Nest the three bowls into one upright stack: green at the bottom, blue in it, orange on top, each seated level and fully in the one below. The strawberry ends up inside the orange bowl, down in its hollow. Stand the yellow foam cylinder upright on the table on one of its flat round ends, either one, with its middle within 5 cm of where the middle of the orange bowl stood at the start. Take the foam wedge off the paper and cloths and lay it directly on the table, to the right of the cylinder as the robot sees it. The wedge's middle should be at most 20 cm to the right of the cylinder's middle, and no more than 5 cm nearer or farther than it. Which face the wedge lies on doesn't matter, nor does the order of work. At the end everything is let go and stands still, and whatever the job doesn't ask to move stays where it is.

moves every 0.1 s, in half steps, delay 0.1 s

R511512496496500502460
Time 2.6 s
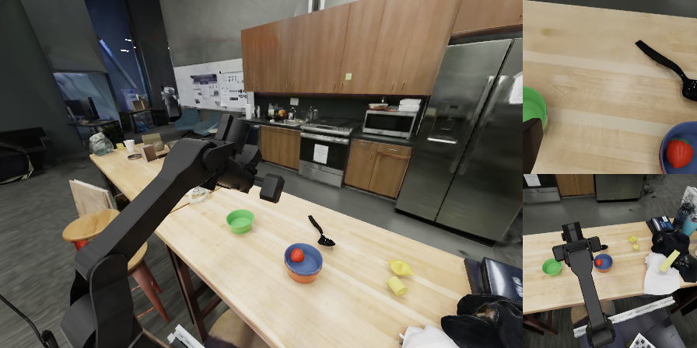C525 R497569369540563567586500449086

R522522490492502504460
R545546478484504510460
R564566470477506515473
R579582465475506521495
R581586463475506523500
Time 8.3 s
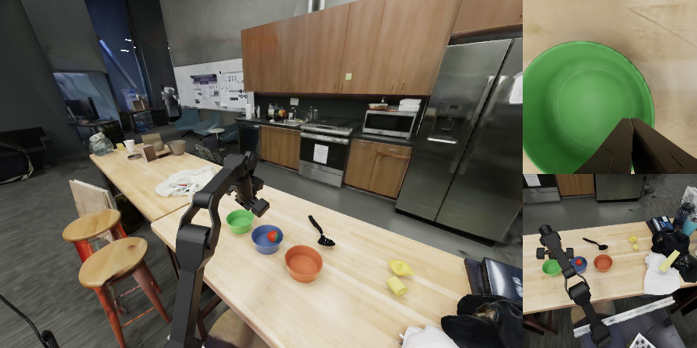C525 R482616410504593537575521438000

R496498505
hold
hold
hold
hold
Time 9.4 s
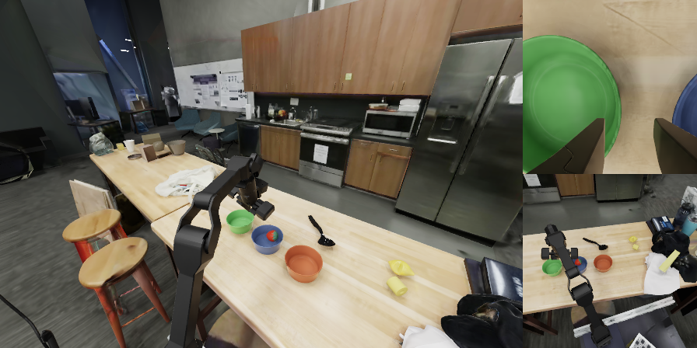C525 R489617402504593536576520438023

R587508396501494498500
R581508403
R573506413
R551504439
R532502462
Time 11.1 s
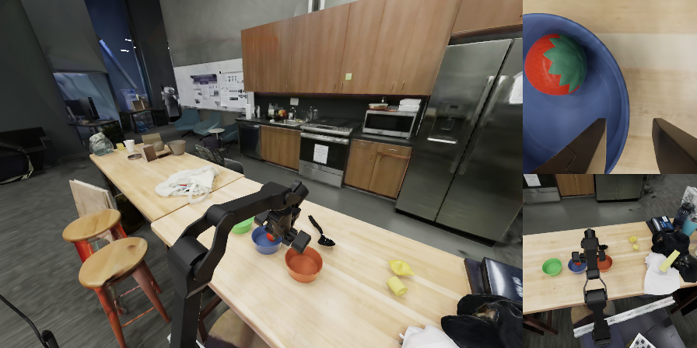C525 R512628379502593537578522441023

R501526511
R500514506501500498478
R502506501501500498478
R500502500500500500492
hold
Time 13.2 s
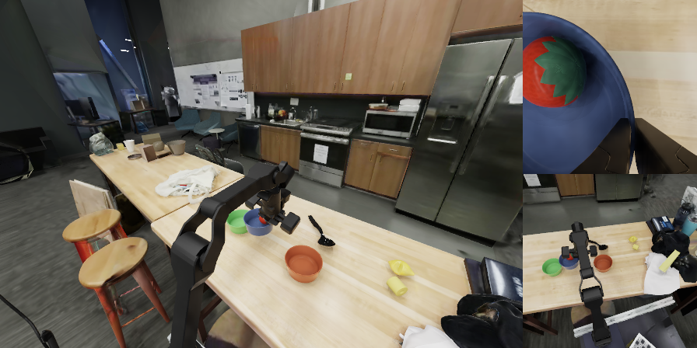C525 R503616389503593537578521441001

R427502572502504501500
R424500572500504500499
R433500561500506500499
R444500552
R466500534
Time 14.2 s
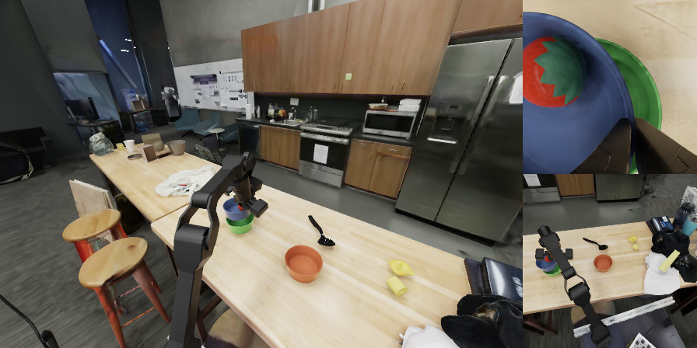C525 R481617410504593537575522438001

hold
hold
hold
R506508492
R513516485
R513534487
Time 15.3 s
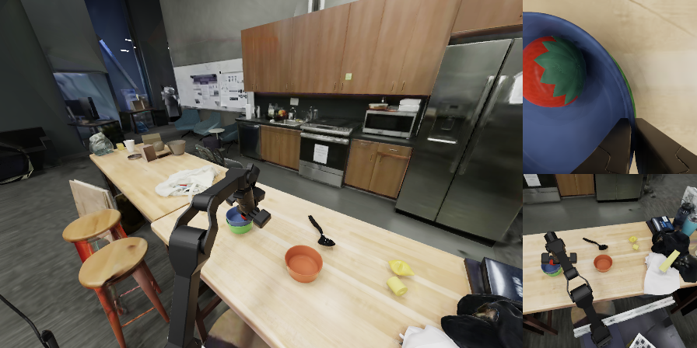C525 R484627407505593537575521437001

R500510500500500500517
R500504500500500500517
R500500500500500500515
hold
hold
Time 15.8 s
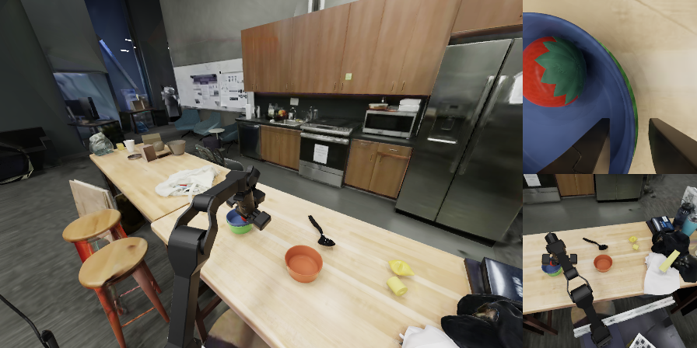C525 R484629407505593537575521437019

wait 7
R498484496
R498470493
R494460498504514501500
R490456502509526502500
R483470517518550507537
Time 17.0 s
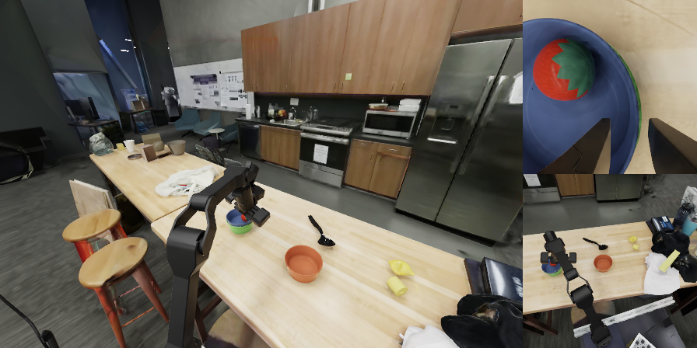C525 R483623407506592538572523434019

R480484527525564508537
R476494535532574514523
R477496533536572517500
R478498529536562517500
R482498524531554516500
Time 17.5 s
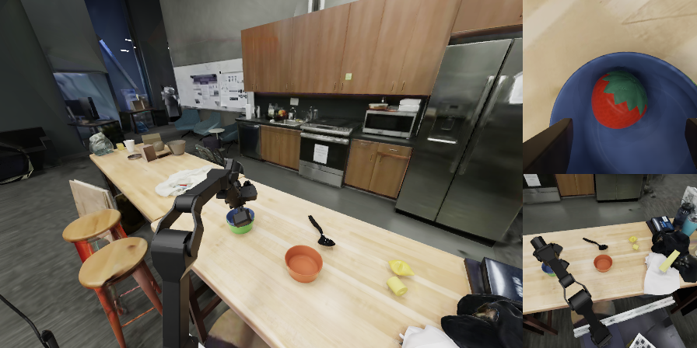C525 R478620415525583550524545414055

R489498517522536511500
R494500510515524507500
R497500503506510502500
hold
hold
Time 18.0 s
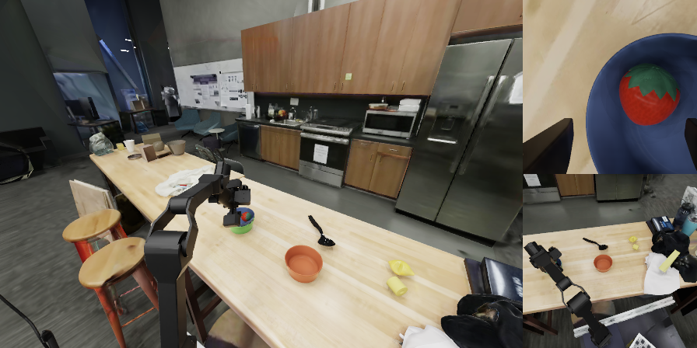C525 R476620418533577554500557418055

hold
hold
R505514507
R508530512
R511540515
R510546516
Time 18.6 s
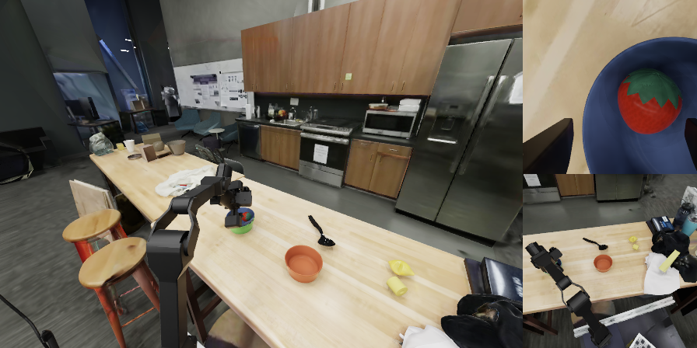C525 R477623420533577554500558418055

R510546516
R508546515
R507538511
R506532508
R503520505500500500476
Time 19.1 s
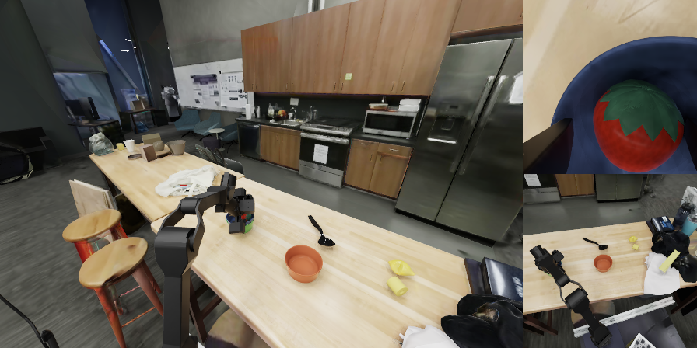C525 R479633423533577555500558418055

R502510501499500502476
R500510497497500500490
R501508498497500500493
R501508498499500502493
R501508498499500502493
R500508497
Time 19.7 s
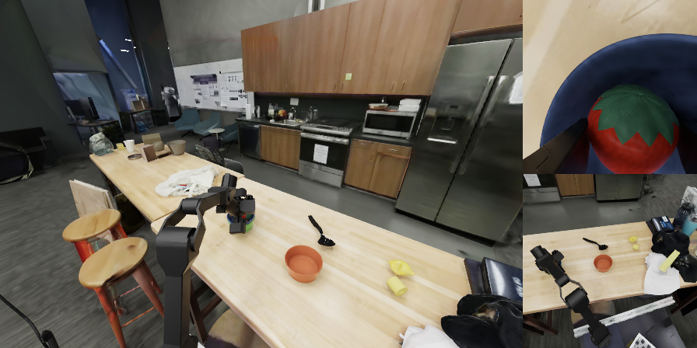C525 R479633424533577555500559419039

R500506497
R498508499
R498506499
R500506497
R501506498
R501508498
R500504500
R495490493
R493472486
R490442478
R486414473
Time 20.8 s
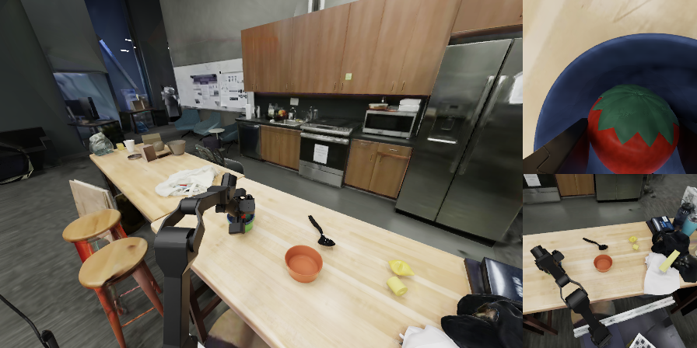C525 R479631421532578553500557417039

R508426457493498496490
R530454442487494494490
R567482420478490492504
R584492406472486492500
R592500400468486494500
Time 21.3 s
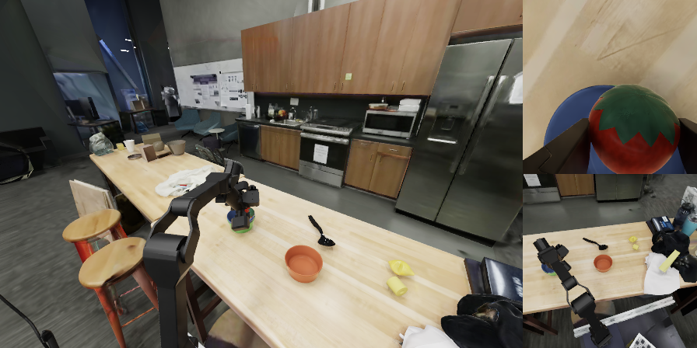C525 R487619407533582546506547412038

R590500398470486496500
R590498398473488498500
R590498398473488501500
R592498400475490505500
R592498400478490508500
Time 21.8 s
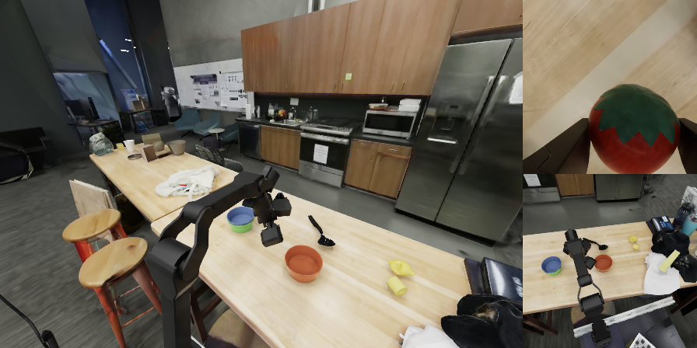C525 R510619381528592528516524404038

R581500409482492509500
R572498420485492508500
R549496447491494505500
R531496466495496503500
R512496489
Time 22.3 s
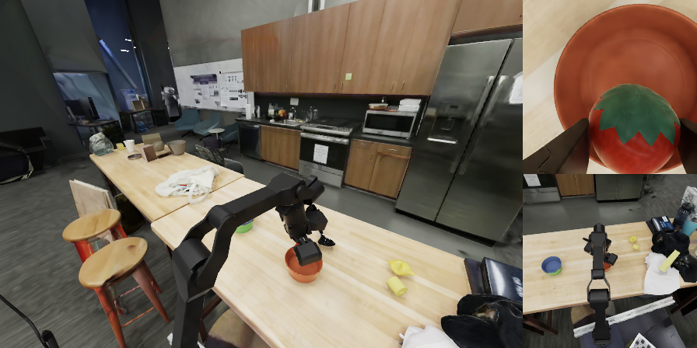C525 R527620361520597517521513403038

R505496497
R500496503
R499496502
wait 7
R503516503
R505532504
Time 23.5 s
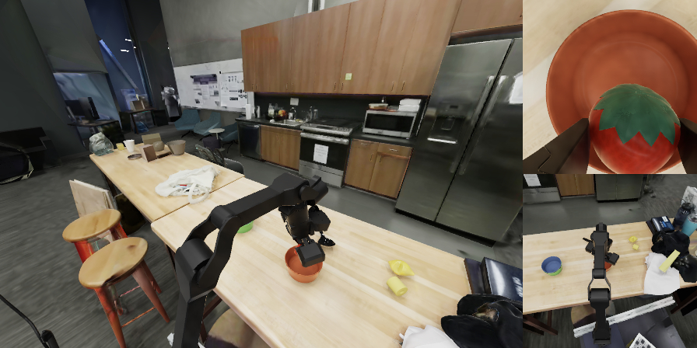C525 R528620360519597517522512403038

R509558508
R511574509
R508564506
R505546504
R503530503
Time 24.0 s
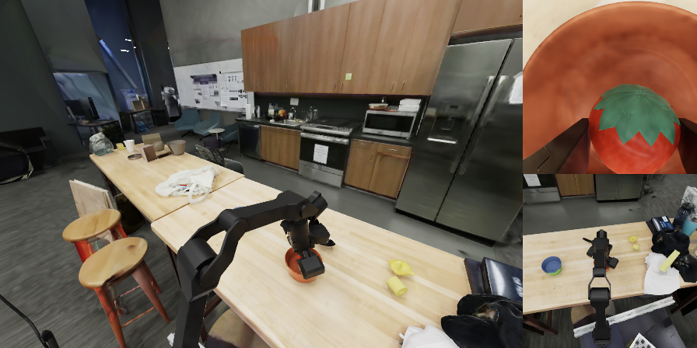C525 R530633362519597517522512403038

R503526500
R501514498500502500521
R500506500500500500521
R500502500500500500512
hold
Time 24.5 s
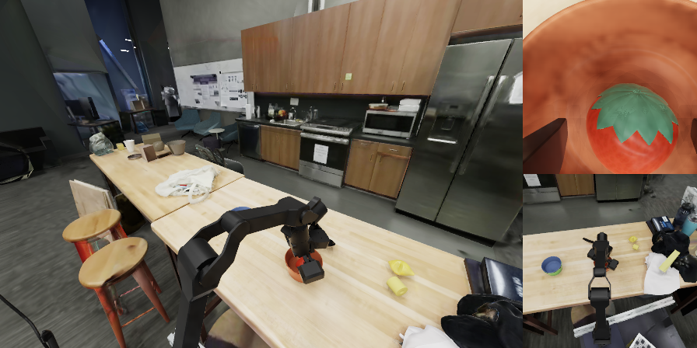C525 R530637362519597517521513403060

hold
hold
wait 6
R498486499
R497472497
R495448496
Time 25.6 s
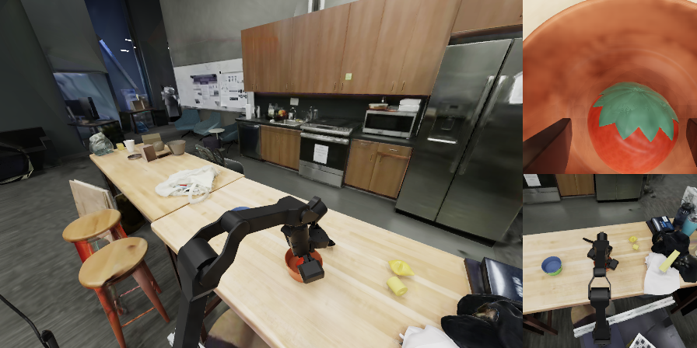C525 R530636362519597517521512403057

R492434494
R499436470504494498465
R504446449508488496465
R512462429511482493479
R515470423513480490500
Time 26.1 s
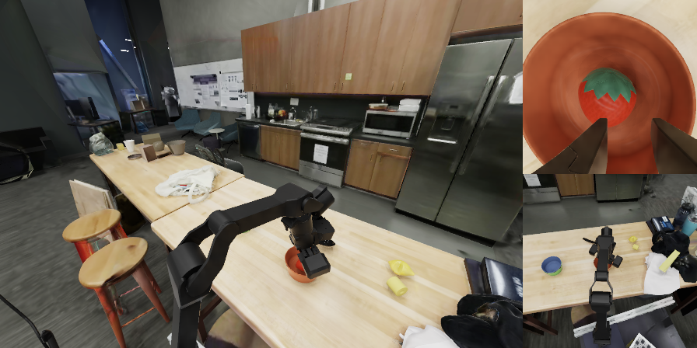C525 R530622354520596522526516405019

R512482442509486492505
R507488464507492495500
R500496487
R501498496
hold
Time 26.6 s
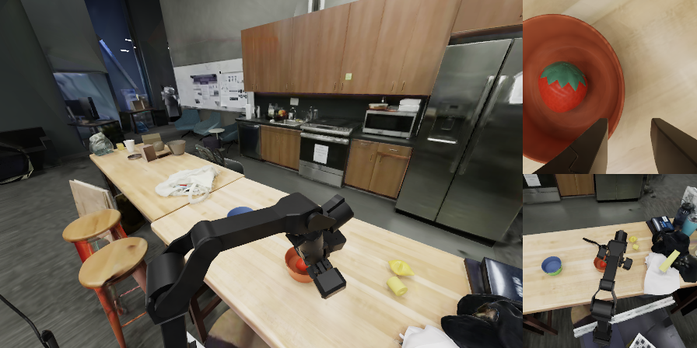C525 R532618344521593530535522409021

hold
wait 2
R503514503
R506528508
R508540512
R511546515
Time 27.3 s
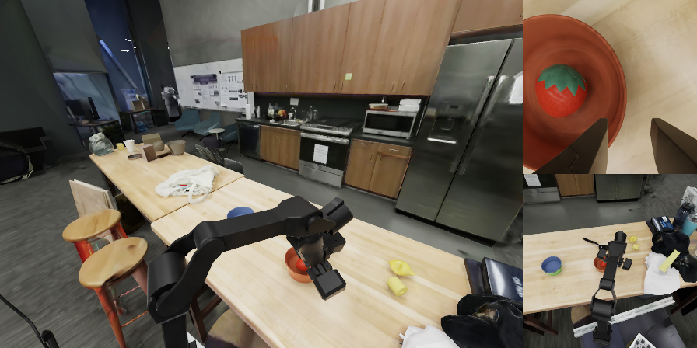C525 R533621345522593531536522409021

R511544512
R511538512
R508532509
R506528508
R503516505500500500479
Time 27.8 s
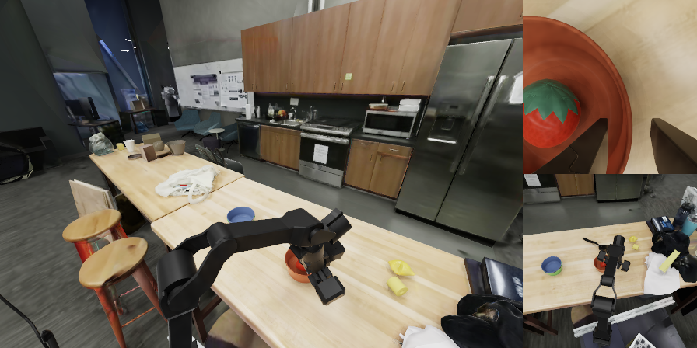C525 R535631348521593531536522409021

R500504503500500497479
R498500499498500499493
hold
hold
hold
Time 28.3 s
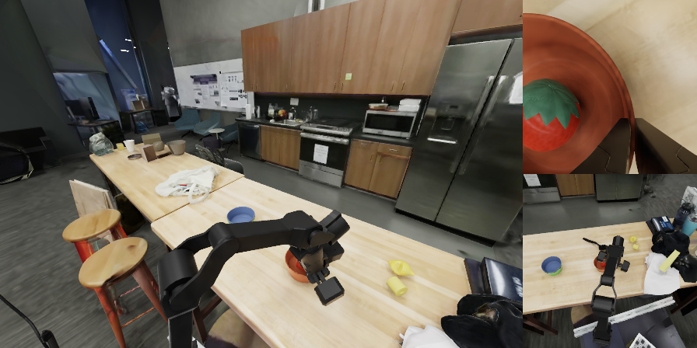C525 R535632349522593530536521409001

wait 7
R500486500
R500474500
R500450500
R497430500
R491424505
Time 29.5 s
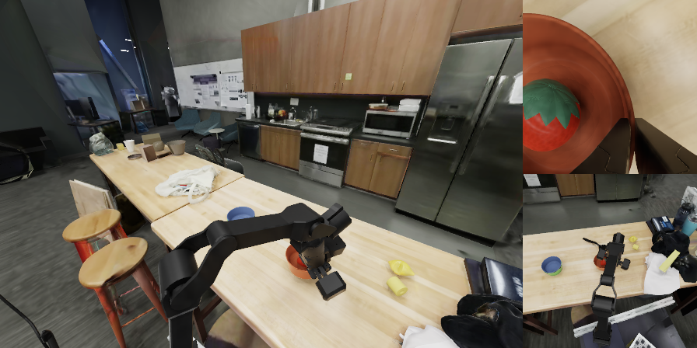C525 R535625348522593530536521409001

R485428511500498500499
R465452536502496501499
R447474557502494501499
R430492577502492501499
R422496584501490498499
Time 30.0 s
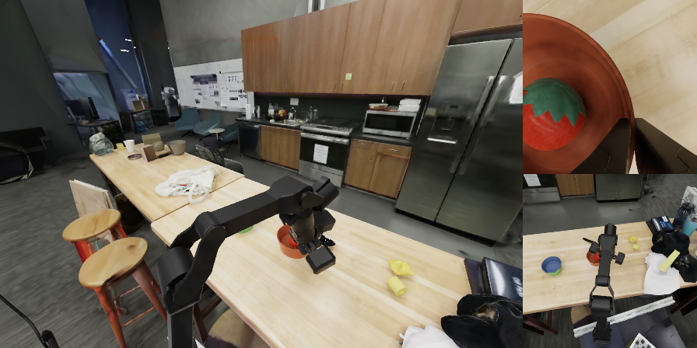C525 R527613357520593531539521410001

R417500590501490498499
R417500590502492501499
R418498588502494501499
R418500588502494501499
R418500588500494500499
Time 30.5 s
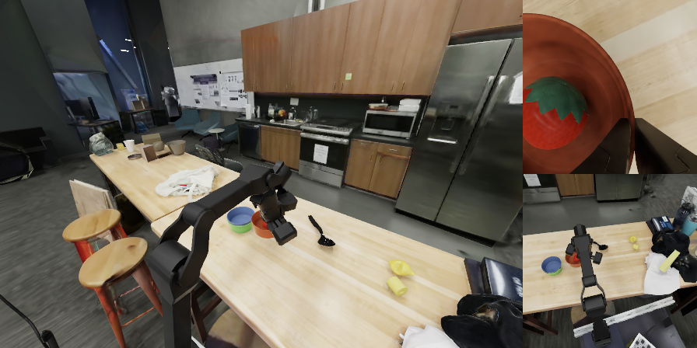C525 R507613379518593533546521414001

R418500588500494500499
R420500587
R422502584502498501499
R435500568
R445500556
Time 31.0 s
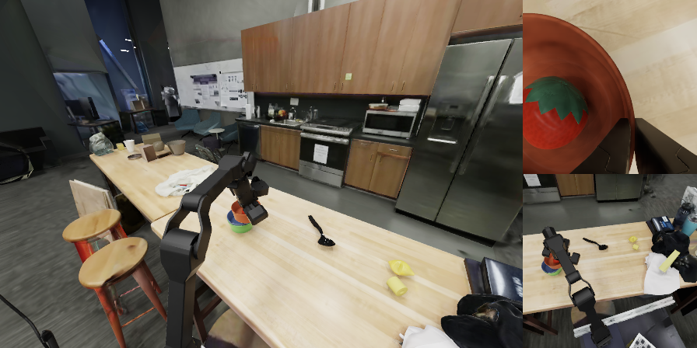C525 R486614401517593533549521415001

R464500537
R477500525
R490500512
R496500505
hold
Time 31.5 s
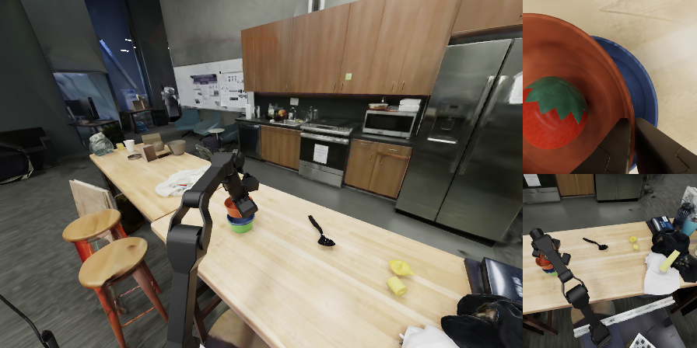C525 R480614408518593533549521415001

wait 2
R505508491
R510514485
R509530486
R505540494
R501540498
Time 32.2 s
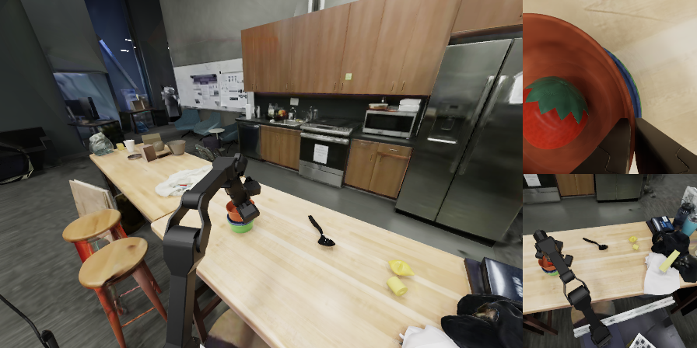C525 R481618406518593532548520415001

R500532500
R500520500
R500514500
R500508500500500500517
R500502500500500500517
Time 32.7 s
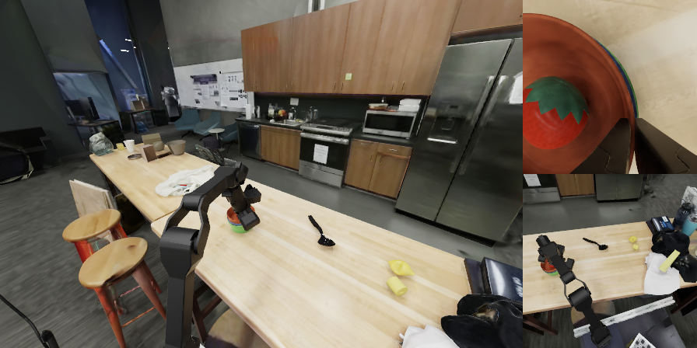C525 R481625406518593533548520415002

R500498500502500501514
hold
hold
hold
hold
